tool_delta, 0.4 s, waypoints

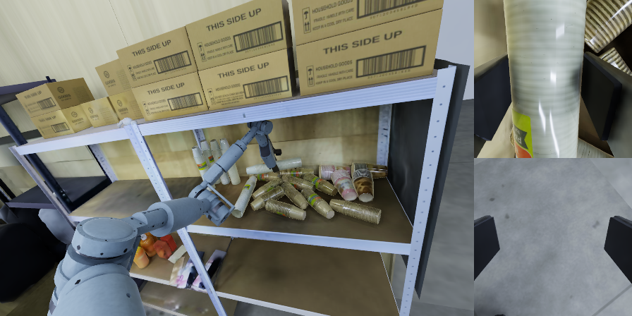R 607 899 -106, 47 82 33, 61 -3 -79, 88. L 72 504 913, 21 90 39, -6 40 -91, 47. Base. Head 54 32. Camera 613, -10 41 90, 97 24 0

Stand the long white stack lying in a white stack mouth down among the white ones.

R500500500500500500499 L413491435523469535497 B500500500 E499500
